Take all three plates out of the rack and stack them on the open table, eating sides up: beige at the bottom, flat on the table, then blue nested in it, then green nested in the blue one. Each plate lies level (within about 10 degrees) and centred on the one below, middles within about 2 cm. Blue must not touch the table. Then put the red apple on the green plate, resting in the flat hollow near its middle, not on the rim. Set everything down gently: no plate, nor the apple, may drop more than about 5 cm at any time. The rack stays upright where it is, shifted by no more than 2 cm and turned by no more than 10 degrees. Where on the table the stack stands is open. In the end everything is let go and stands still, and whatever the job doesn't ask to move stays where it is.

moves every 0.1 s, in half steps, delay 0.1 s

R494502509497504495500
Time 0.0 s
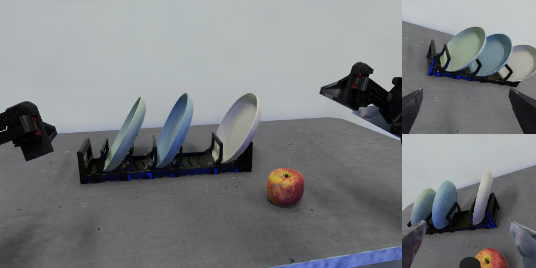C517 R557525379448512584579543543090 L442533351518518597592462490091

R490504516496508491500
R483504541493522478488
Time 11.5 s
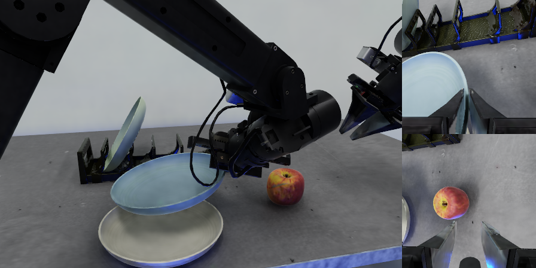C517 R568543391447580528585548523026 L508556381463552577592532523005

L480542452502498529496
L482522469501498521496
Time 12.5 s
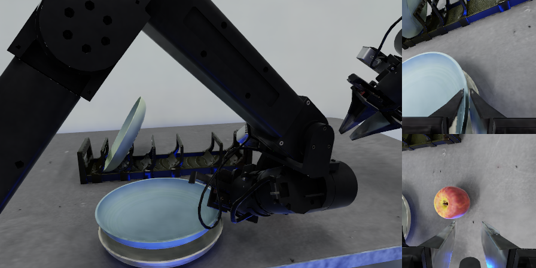C517 R568543391446580528584548523026 L505565372454546576585547523005

L498496500
hold
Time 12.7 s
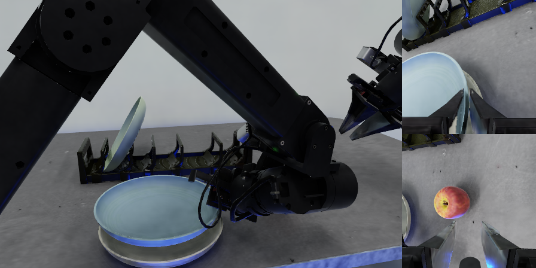C517 R568543391446580528584548523026 L505564372453545576585548524005

hold
hold
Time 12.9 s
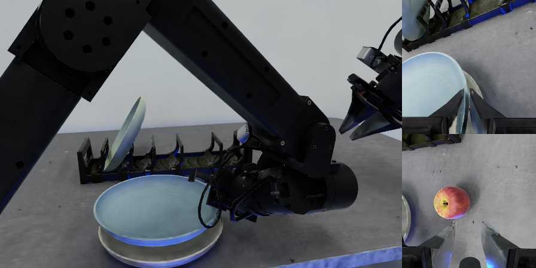C517 R568543391446580528584548523026 L505564372453544576584548524005

hold
hold
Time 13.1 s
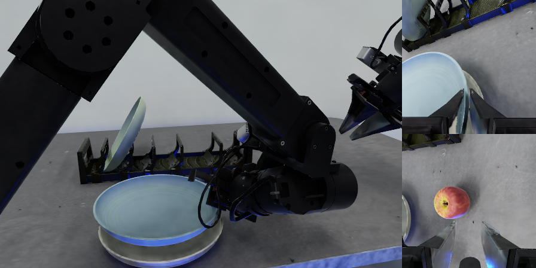C517 R568543391446580528584548523026 L505564372453544576584548524005

L500508498498500498496
L501514496495500495496
L501520494494500492496
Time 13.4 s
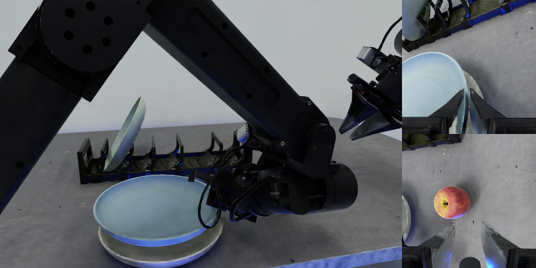C517 R568543391446580528584548523026 L505565372453544576584548524005

L503522495494500490496
L503510497495500493522
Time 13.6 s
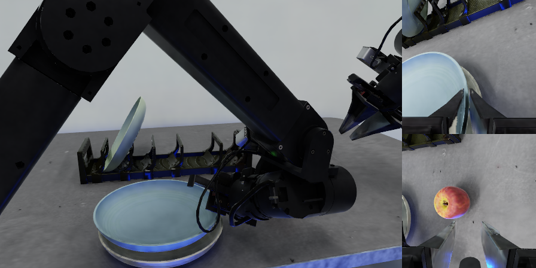C517 R568543391446580528584548523026 L505567371454546576585547523005

L502498498497500495522
L502496498497500497515
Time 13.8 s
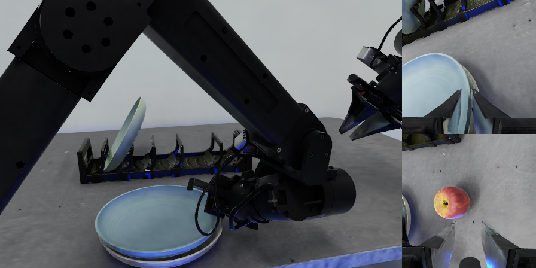C517 R568543391446580528584548523026 L505567371454547576586546523017

hold
L508490500
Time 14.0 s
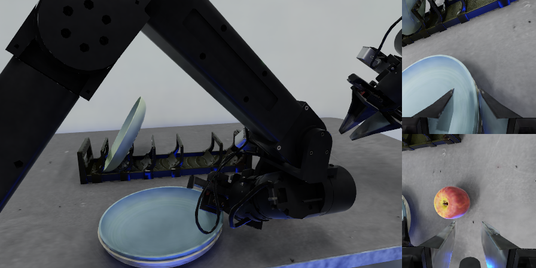C517 R568543391446580528584548523026 L505567371454547576586546523026

L512480501
L516468503497502495500
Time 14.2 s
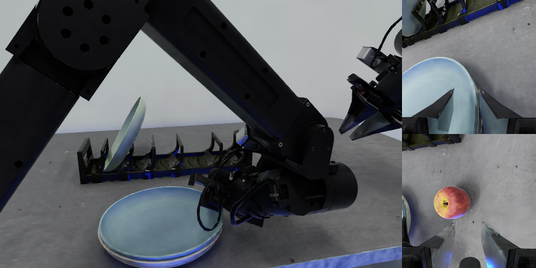C517 R568543391446580528584548523026 L506565372455547576586546523026

L515460507495502493500
L496460518493504486500
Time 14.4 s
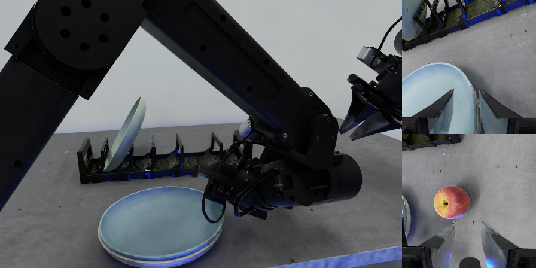C517 R568543391446580528584548523026 L507562372455547576586546522026

L474464525490508481500
L449462544486512470500
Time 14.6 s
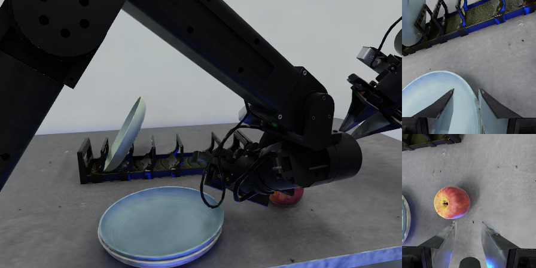C517 R568543391446580528584548523026 L506557374458549576588543520026

L438454556484518462500
L436446566483524455500
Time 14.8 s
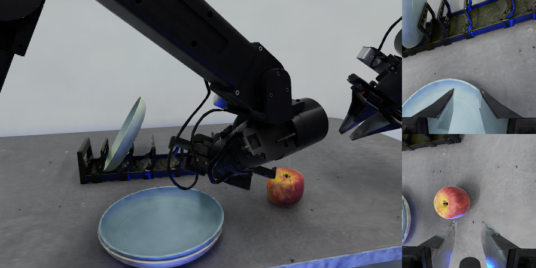C517 R568543391446580528584548523026 L499553378465556575592536516026

L438444568484528453500
R490504498503496497507 L440446568484530453500
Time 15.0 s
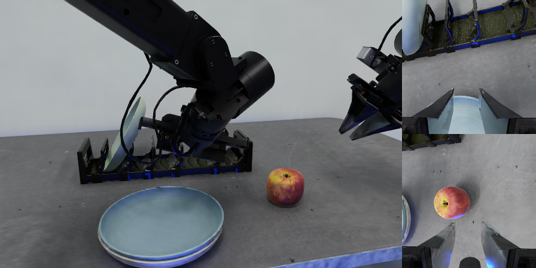C517 R568543391446580528584548523026 L490548384476564573597523511026

R482508496506492491507 L442446569486530454500
R461520491512486476522 L443448571484532451500
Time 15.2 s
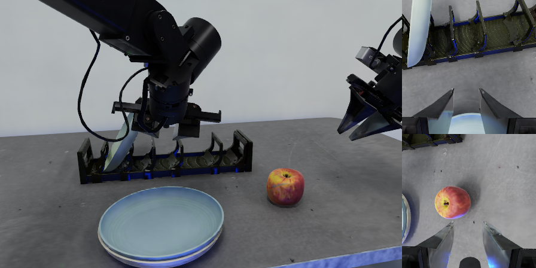C517 R566544390446580527584548526030 L482543391490570570599510504026

R447530488515484462519 L446444576485534447500
R437536488518480455532 L452448575487534448500
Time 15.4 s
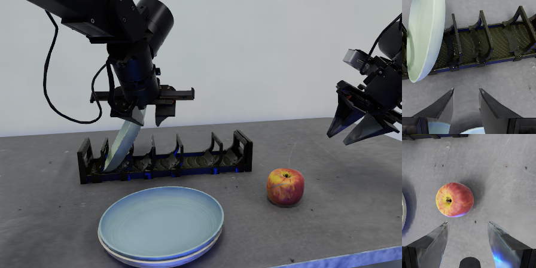C517 R561546388451583527586539534045 L474538399505574567600495498026

R434538491523482454523 L461458573487536448500
R446532496521486460525 L474470562488532454500
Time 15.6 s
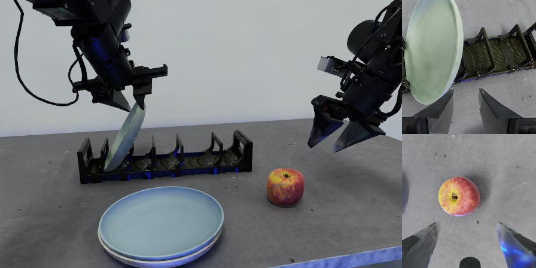C517 R554549386461588527586524544066 L467534407521575562597479492026

R457524501518490465515 L487474550491528459500
R476516505513496476511 L499480533496522472500
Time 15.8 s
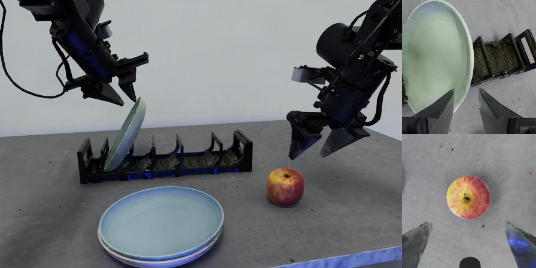C517 R548552385469591529585512552082 L463532413535575557593466488026

R487510505510500484505 L506484520499518479500
R496502507508502492500 L510484508501512486500
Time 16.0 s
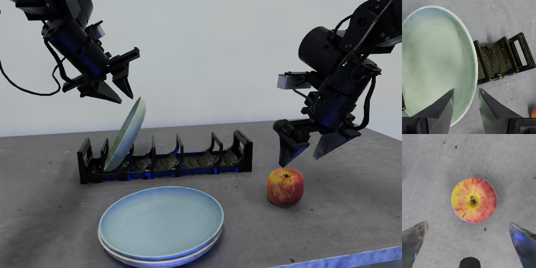C517 R545554384475592531584504555088 L461531416542574553590459485026

R503500507505504497500 L513486505504510491500
R504498509 L512488503506508493500
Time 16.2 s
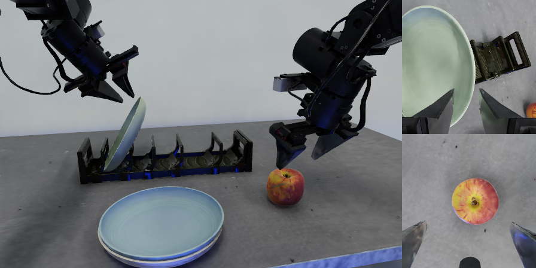C517 R544554384476592532583502555090 L462531417545573551589457484026

R505500507 L511488505506506493500
R505500505 L511488505506506493500
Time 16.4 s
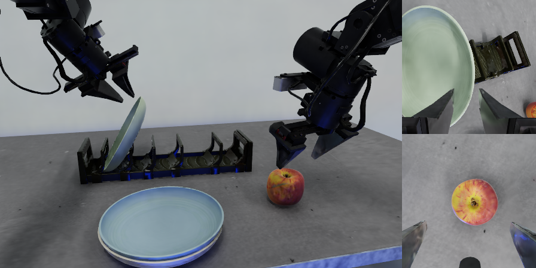C517 R544554384476591533583502555090 L462531417545573551589457483026

R505500505 L511488505506506493500
R503500505 L507490504505504495500
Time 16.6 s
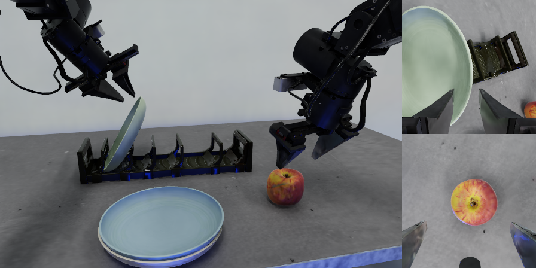C517 R545554385476591533584502555090 L463531417547572551588455482026

L503494503
hold
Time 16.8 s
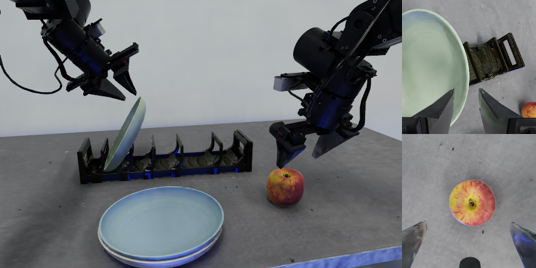C517 R545554385477591534584501554090 L463530417548571551587455481026

hold
hold
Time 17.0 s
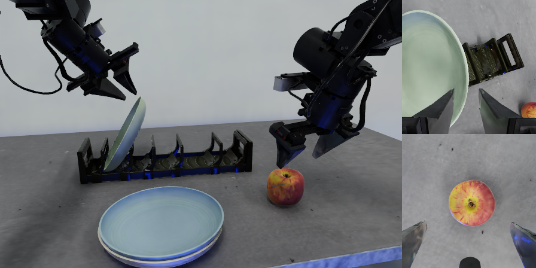C517 R545554385477591534584501554090 L463530417549571552587454480026

L506506508
L513514517
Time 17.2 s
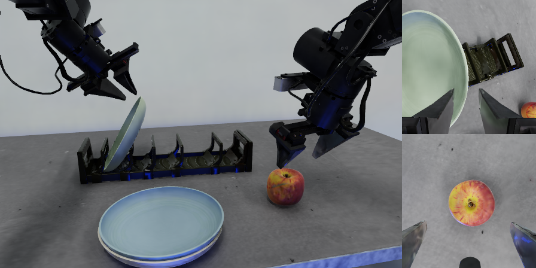C517 R545554385477591534584501554090 L463530418549570552587454480026

L521528527
L527536533
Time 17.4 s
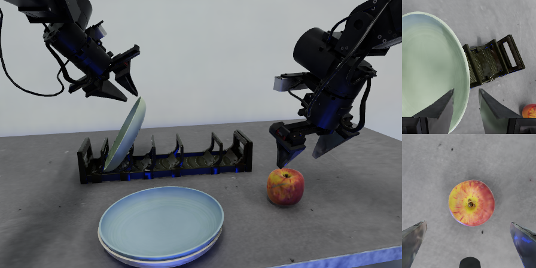C517 R545554385477591534584501554090 L464532419549570552587454480026

L522528530500496500494
L516518522502496500494
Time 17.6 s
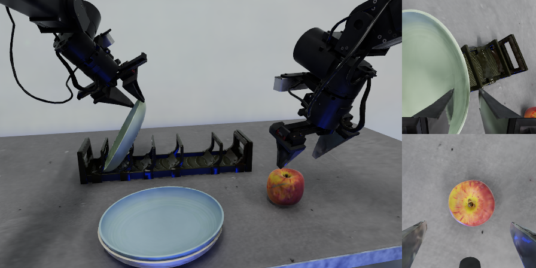C517 R545554385477591534584501554090 L467535422549570551586454480025

L507506514502496500477
L502502509500498502479
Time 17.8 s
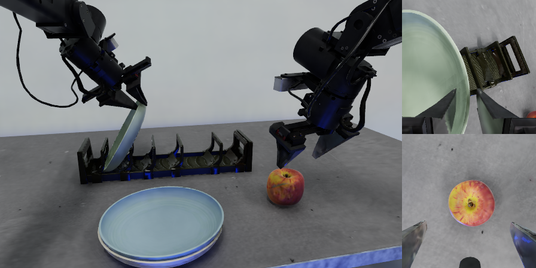C517 R545554385477591534584501554090 L468537423549570552587454480015

L499504504500498502493
L500504502
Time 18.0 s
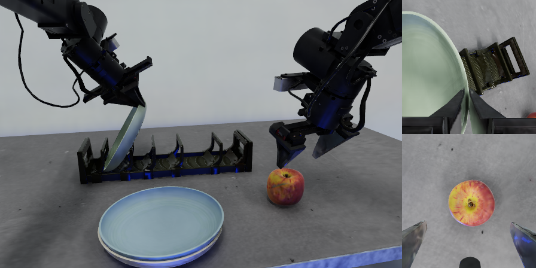C517 R545554385477591534584501554090 L468537424549570552587454480005

L499504504
L499504504
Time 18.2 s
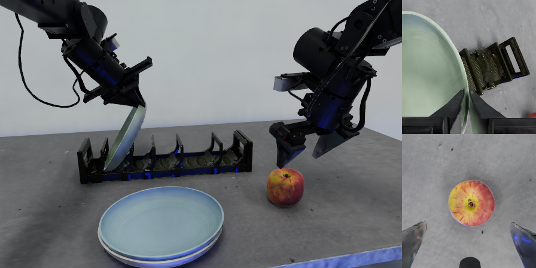C517 R545554385477591534584501554090 L468537424549570552587454480005

L502490502
L503480503
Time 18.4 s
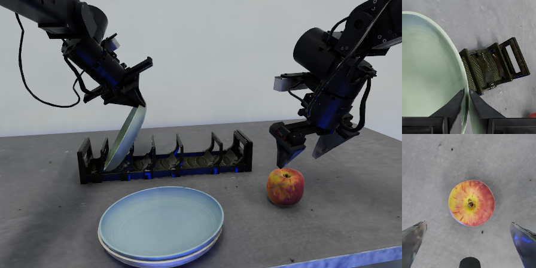C517 R545554385477591534584501554090 L469537424549570552587454481005

L512450503
L516424500
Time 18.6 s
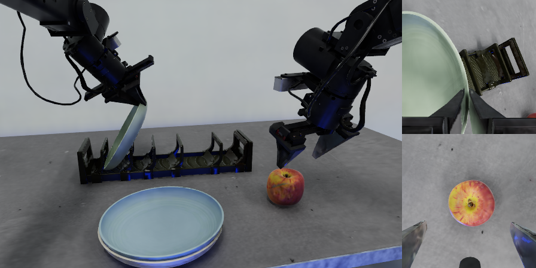C517 R545554385477591534584501554090 L469535424548570552587454481005

R497510505 L520416484
R495522511 L523422470
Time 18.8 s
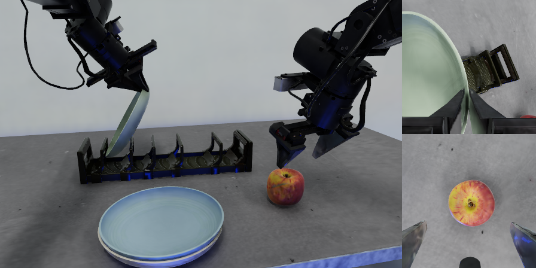C517 R545555385477591534584501554090 L471526425548570553587455480005

R491542523 L524444458495500503497
R489554532 L524456456496502507497
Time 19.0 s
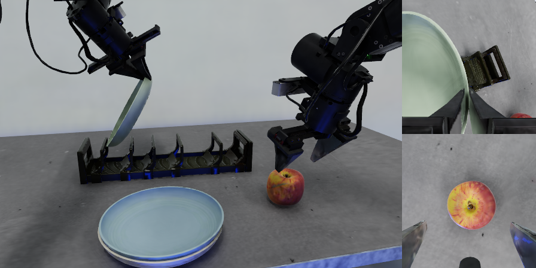C517 R544558386478591534585501553090 L473520422548571552587456481005

R486556534 L522484446495502521497
R485548531 L523506435495504532497
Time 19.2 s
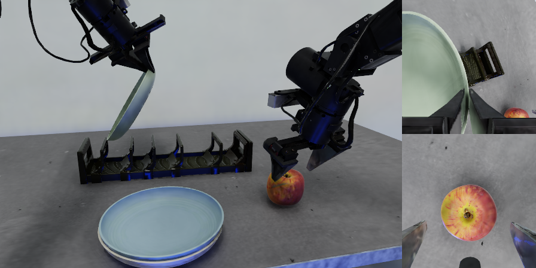C517 R544563389478592533585501553090 L476517418545573551589459480005

R487534522 L531528415496508544497
R489524514 L534540403494508552497
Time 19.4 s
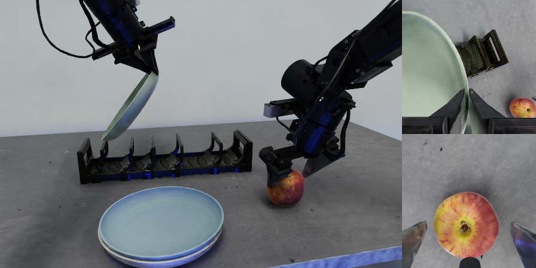C517 R543568392478592534585501552090 L479519411537579549593469479005

R492512506500498500463 L536548402496508554497
R495506503500498500463 L532552403496506552497
